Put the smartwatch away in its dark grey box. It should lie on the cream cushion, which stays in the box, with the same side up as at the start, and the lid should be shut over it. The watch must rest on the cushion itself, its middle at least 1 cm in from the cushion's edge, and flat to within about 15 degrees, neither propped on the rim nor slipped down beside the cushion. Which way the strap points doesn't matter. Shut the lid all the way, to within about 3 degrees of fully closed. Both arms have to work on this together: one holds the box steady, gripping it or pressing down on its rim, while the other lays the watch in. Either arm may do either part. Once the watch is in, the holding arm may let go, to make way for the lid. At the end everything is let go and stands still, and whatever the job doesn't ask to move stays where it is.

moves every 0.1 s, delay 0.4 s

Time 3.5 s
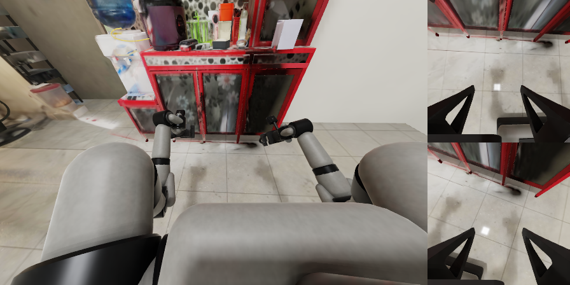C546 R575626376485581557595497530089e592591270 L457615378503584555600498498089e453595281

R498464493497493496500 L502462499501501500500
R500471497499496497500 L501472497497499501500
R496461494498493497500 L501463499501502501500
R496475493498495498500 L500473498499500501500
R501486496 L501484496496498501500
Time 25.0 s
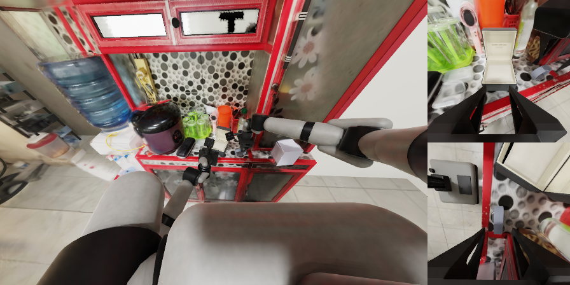C546 R538634365491600500494499600050e589552296 L499631363537537585592500460044e449606243

R497512500 L502504505e509502501
R497507502 L501505503e508502498
R498506502 L500505501
R499503501501500500495 L498508500
R500500501501500500495 L497508500
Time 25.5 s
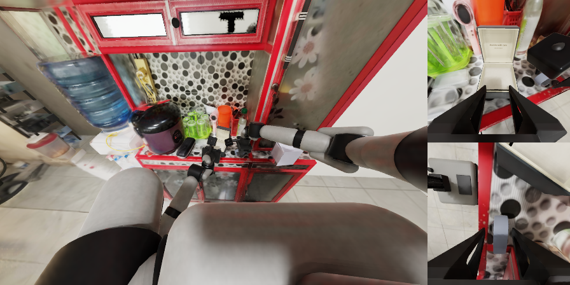C546 R537645365491600498494501600050e586558297 L502634368537537585592500460044e453607248

R500500501500500500490 L498504501
R500500501500500500490 L498504500
R500499500500500500490 L497503500
R500499500501500499490 L497504499
R500499500501500499490 L497504499
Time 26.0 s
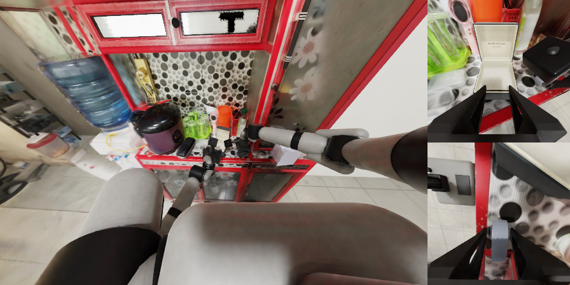C546 R537647365491600499494501600043e585560297 L503636369537536586592500460044e455608248

R500499500500500500490 L497503499
R500491500500500500495 L497503500
R501484500500500500495 L498503500
R501478500501500500495 L497503499
R503476502501500500505 L497503499
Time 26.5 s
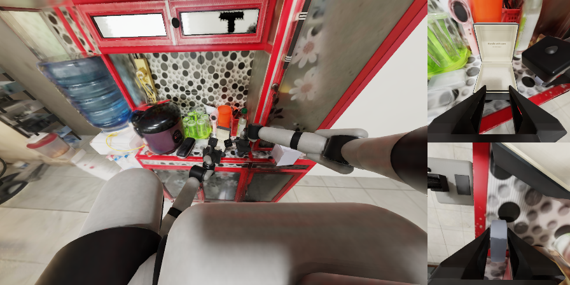C546 R537647366491600499494500600032e584560297 L503636369537536586592500460044e455608248

R504480500 L497504499
R503485499 L498503500
R501487498 L498503499
R501489498 L497504499
R501490498 L497504499
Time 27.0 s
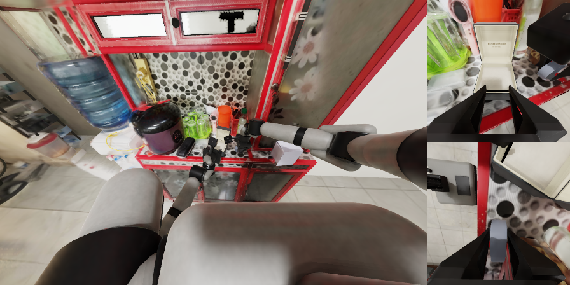C546 R536640366490600500493499600032e586557297 L503636369537536586592500460044e455608248

R501491498 L497504499
R500490498 L498503499e504501497
R500491498 L498503499e504501497
R501494498 L498503499
R501497498 L498502499
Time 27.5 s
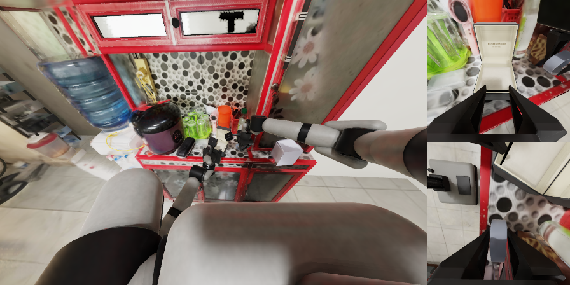C546 R537635367490600500493499600032e588554297 L503636369537536586592500460044e455608248

R500498497 L498502499
R500498497 L498502499
R500498497 L498502499
R500498497 L498502499
R500498498 L498502499
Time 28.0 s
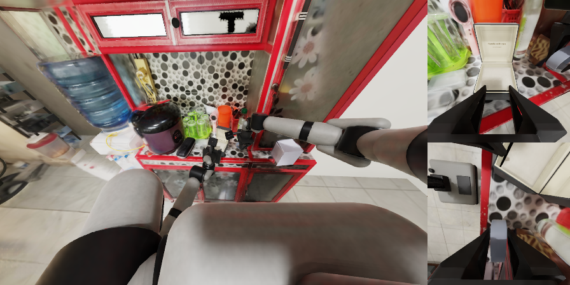C546 R537633367490600500493499600032e589552297 L503636369537536586592500460044e456608247

R499498498 L498502499
R500498499 L499501500
R500498499
R500498499
R500498499
R499498499
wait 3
R494498501500504500500
R488496503500508500500
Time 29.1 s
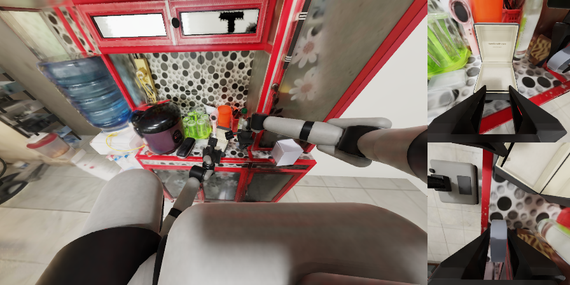C546 R537633366490600500493499600031e588552297 L503636369537536586592500460044e456608247

R478494508500512500500
R468492510500515501500
R464491513501516501500
R462492514501515501500
R470495510501511501500
R469496510501509501500
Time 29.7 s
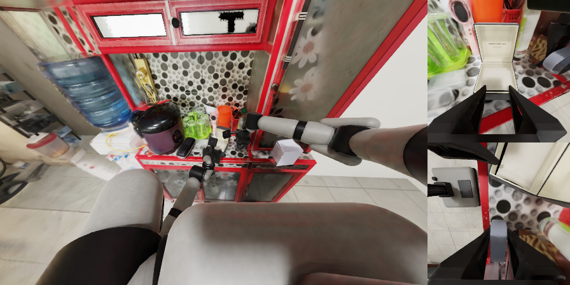C546 R533632367492600499507501600031e584553299 L503636369537536586592500460044e456608247

R468498511501510500500
R470500510501510499500
R473498505501505501500
R480502505501504501500
R487507506501505500500
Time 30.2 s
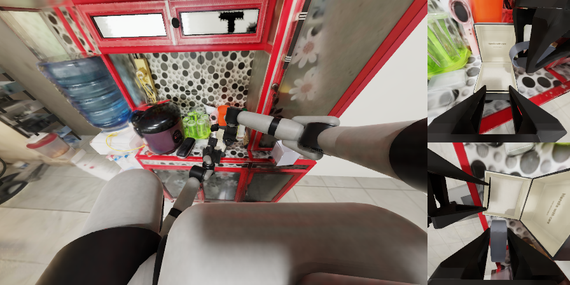C546 R518629371491600501526501596031e569556305 L503636369537536586592500460044e456608247

R490510504500505499500
R490507503500503499500
R491505502
R496507502
R501510502
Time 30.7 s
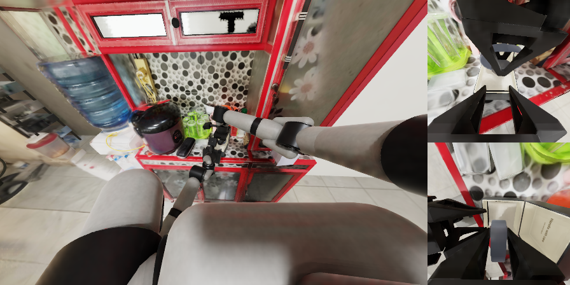C546 R507630375492600503538500592031e554557307 L503636369537536586592500460044e456608247

R503507502
R502506502
R500506502
R500507501
R501505501
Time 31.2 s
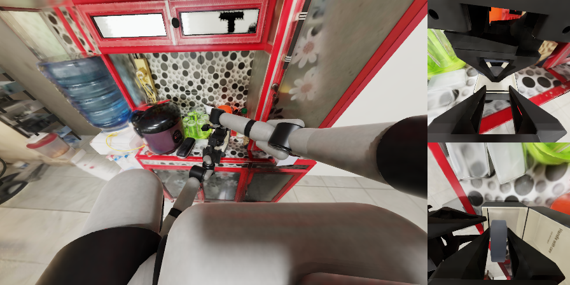C546 R505634375492600503540501592031e549558307 L503636369537536586592500460044e456608247

R501502502
R501500503
R501500503
R501500503
R501500502
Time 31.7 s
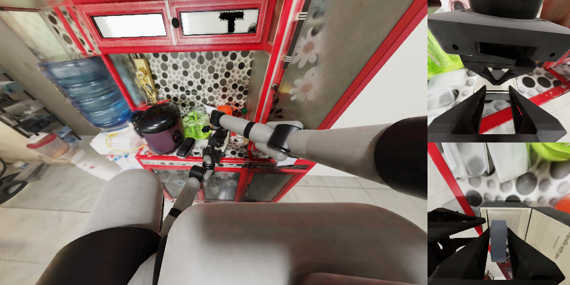C546 R505636375492600503540501592031e549559306 L503636369537536586592500460044e456608247

R500500502
R500500502
R500500502
R501500503
R501500502
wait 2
R501501501500501500514
R501501501500500500510
R501500501500500500506
hold
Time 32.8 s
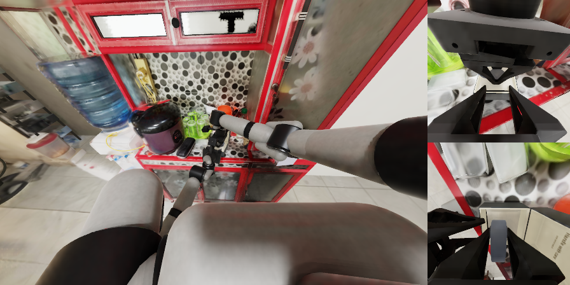C546 R505636375492600503540500592031e549559306 L503636369537536586592500460044e456608247

R501490500
R501480500
R499464502501500500514
R501457502501500500514
R505455508504500501509
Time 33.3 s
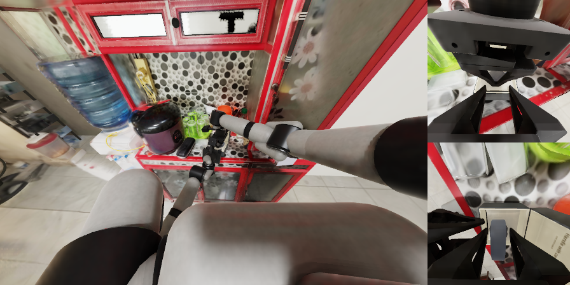C546 R505636375492600503540500591041e549558306 L503636369537536586592500460044e456608247

R509457514507499502500
R515474522511500504500
R518489528514500505500
R518502528514500505500
R516508522511499504500
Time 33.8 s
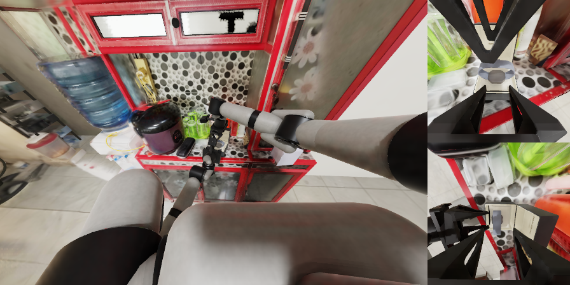C546 R504618377490599508539497592054e554553308 L503636369537536586592500460044e456608247

R509504514508499502500
R505507509505500501500
R502510507504500502500
R503512505503500502500
R503511504
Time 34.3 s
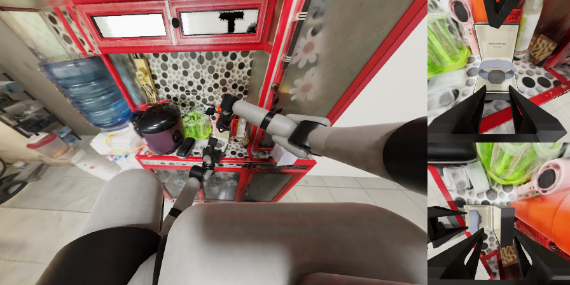C546 R510614389483595528539481590054e563557306 L503636369537536586592500460044e456608247

R502505504
R502504503
R501506501
R501508501
R501508501
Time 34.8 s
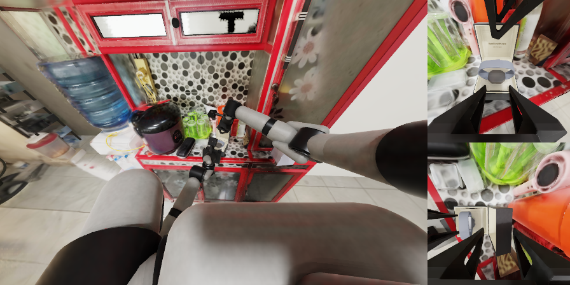C546 R512618391481593532539477589054e565561305 L503636369537536586592500460044e456608247

R501506501
R500503501
hold
R501500502
R501499502
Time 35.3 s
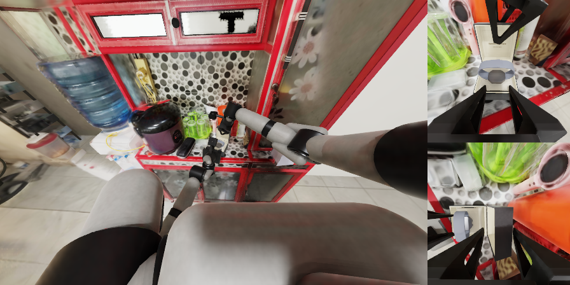C546 R512621392481593533539477589054e564562304 L503636369537536586592500460044e456608247

R502500502
R501500501
R501500502
R501499501
R501500501
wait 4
R499498496
R496496490
R493494485
R493495483
R494498482
R494499482
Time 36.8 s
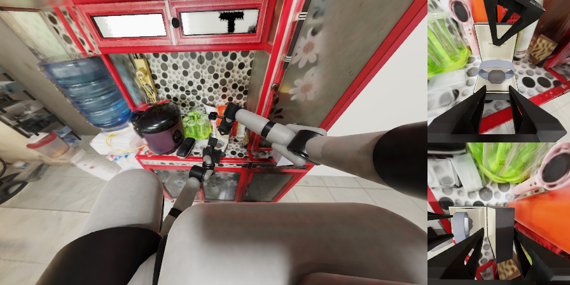C546 R512622392481592533539476589054e564563304 L503636369537536586592500460044e456608247

R494500481496499501500 L500491499
R493501481494499502500 L499481499
R494502482494500502500 L495477489501504500500
R493502481494500502500 L490474482503506499500
R493505481494499502500 L486483473502509499500
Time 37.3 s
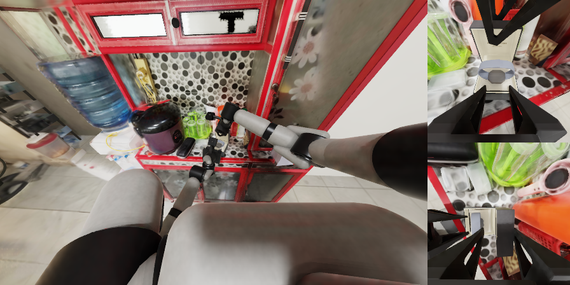C546 R508618385480592534540476589054e567565303 L503636369537537585592500460044e456608247

R493507481494499502500 L487489468501510499500
R495506486495499501500 L494491479502507499500
R495507486495499501500 L499490485503505498500
R495507484494500502500 L499488485503506497500
R494510482493500502500 L499489489503505498500e484490493
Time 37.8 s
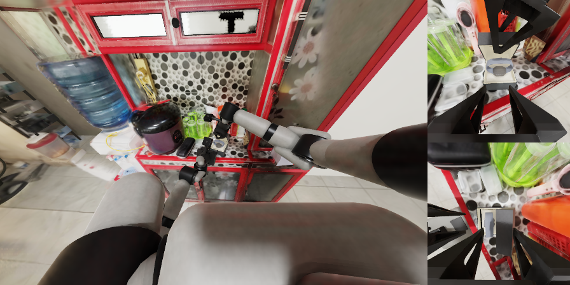C546 R505618379477593528541483590054e568565302 L496631361543539582588500453044e448606241

R493511483493499502500 L504491496503503499500e489493500
R493511484494499502500 L506489501503501499500
R494512484494499502500 L505486504504500498500
R496513486494500502500 L505487504503501498500
R496512488494500502500 L505487503503501498500e493495505
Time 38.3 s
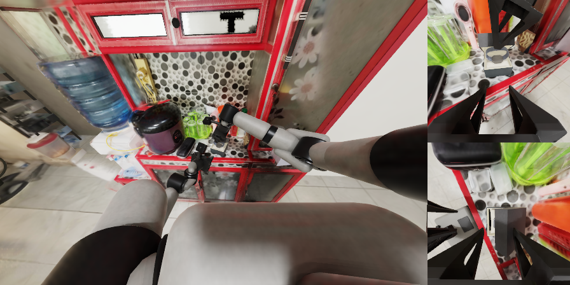C546 R503621373475594522541490591054e568567302 L492632352549540578585500447044e440602234

R496510490496500501500 L506487503503501498500e492495506
R497510492 L505487503504501499500
R497509494e501499500 L505489503504501498500
R498509494e501498500 L505490503503500498500
R499507495 L505490502
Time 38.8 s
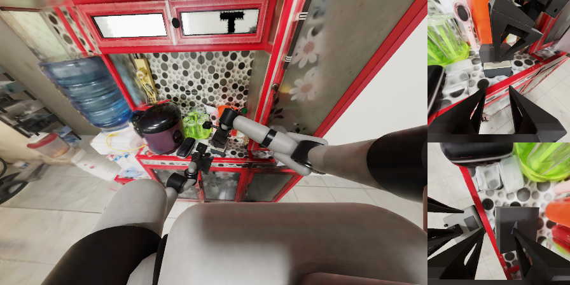C546 R502626369472595515541497591054e568569301 L492631352549540577585500447044e439601234

R499504497 L505489502503501499500e493495505
R499503497 L505489502503501499500e492494506
R500503497 L504489503503501499500
R500494497 L504489504503500498500
R500486497 L505489503503500498500
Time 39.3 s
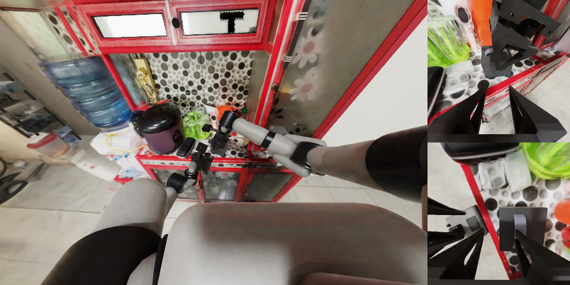C546 R501629367471595514542499591054e567570300 L492631352549539578585500447044e437601235

R504477492 L505489503503501498500
R507472491 L506489503503501498500e493494506
R509481492 L506489503503501497500e492493507
R511490490 L504489503503501498500
R511493488 L504489503503500499500
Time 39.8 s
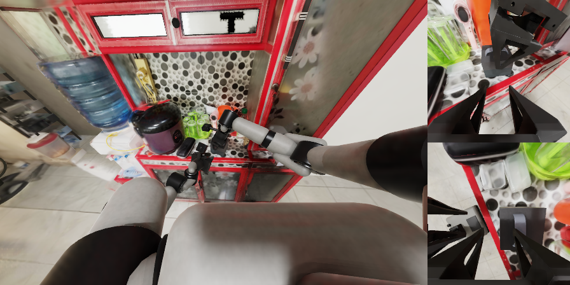C546 R500627366471595514541499591054e568569300 L492631352549540578585501447044e436599236

R510494489 L504489503503500498500
R509496490e512492499 L505489503503501498500
R507496491e511491499 L505489503503501498500e493494506
R506496497 L505489503503501498500e492493507
R504495497 L504488503503501499500
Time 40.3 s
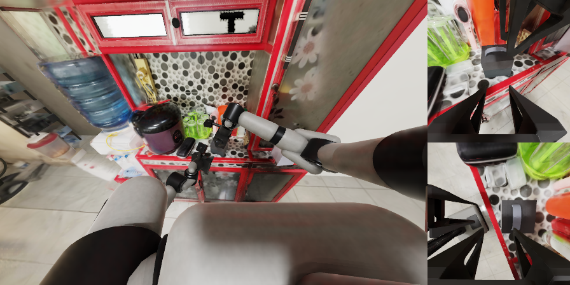C546 R504619363471595515541498591054e574567300 L492631352549539578585500447044e433598237

R504496493 L504489503503500498500
R505496493 L505489502503500498500
R506497494 L506489502503500498500
R504498495 L506489502503501498500e496496504
R502499497 L506489502503501498500e496495504
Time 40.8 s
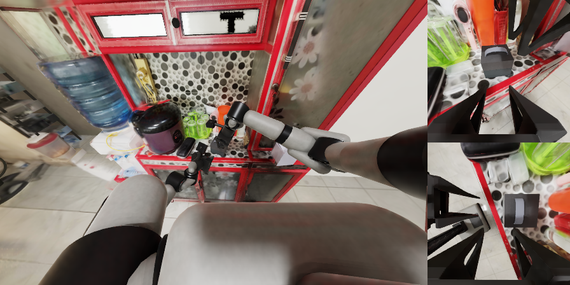C546 R507617360471595513541500591054e578565299 L492631353549539578584500446044e432596239

R500499497 L504489503503501498500
R500499497 L505489503503500498500
R500499497 L505489502502500498500
R500499497 L505490502502501498500
R500499497 L505489503503501498500
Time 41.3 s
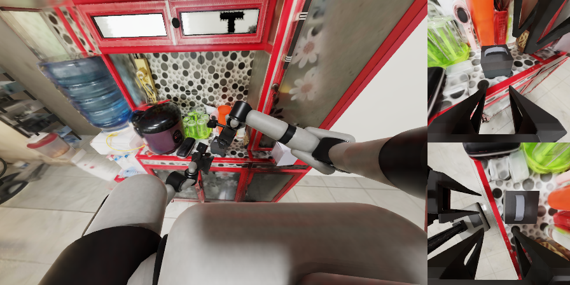C546 R508616359471595513541499591054e580565299 L492631353549539578584501446044e431596239

L505488503503501498500
L505489502503501498500
L505489502503501498500
L505490502503500498500
L505490502503500498500
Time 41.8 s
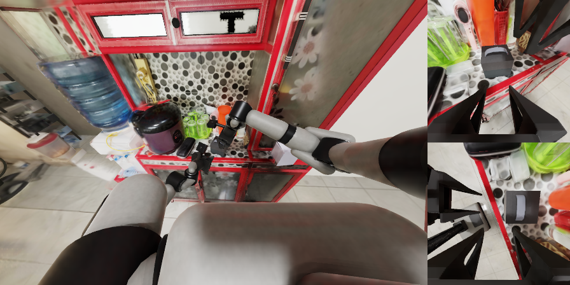C546 R508616359471595513541500591054e580565299 L492631353549539578585500447044e431596239

L505489503503501498500
L505489503503501498500
L505489502503501498500
L505489502503501498500
L505489502503501498500
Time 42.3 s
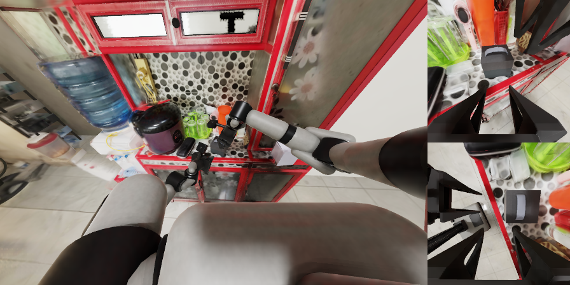C546 R509616358471595513541500591054e580565298 L492631353549539578585500447044e431595239

L505489502503500498500
L505489503503500498500
L505489503503501498500
L505489502503501498500
L505489502503501498500
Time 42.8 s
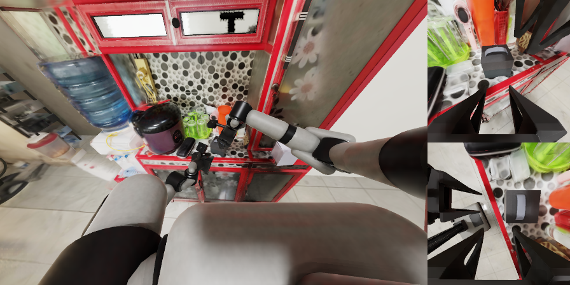C546 R509616358471595513541500591054e580565298 L492631353549539578585500447044e431595239

L505489502503501498500
